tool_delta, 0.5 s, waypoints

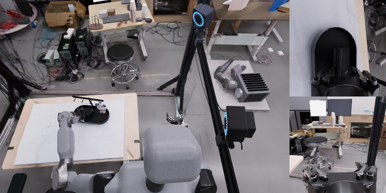R 210 1171 658, -22 27 94, 97 -2 23, 88. L -479 1234 674, 6 81 59, 9 -59 80, 42. Camera 1307, 0 83 56, 100 0 0

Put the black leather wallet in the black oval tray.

L500474507516499499514
